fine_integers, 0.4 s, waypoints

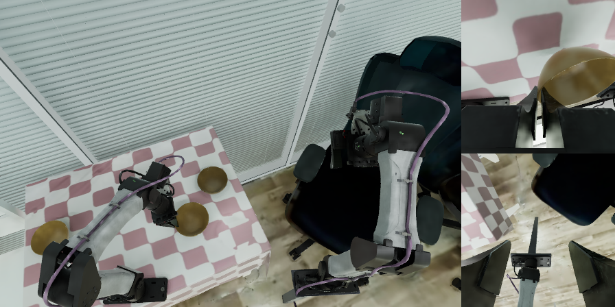R 278 -357 296, 45 0 -89, -1 -100 -1, 87. L 190 182 92, 6 -23 -97, 24 -94 23, 5. Camera -99 1 953, 55 -2 -84, -4 -100 -1
27791,-35721,29642,-30504,221,-7250,8700,18988,18189,9235,28843,3616,506,467

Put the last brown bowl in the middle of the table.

27774,-35714,29645,-30504,223,-7243,8700,24281,33907,10177,29274,2125,-185,0
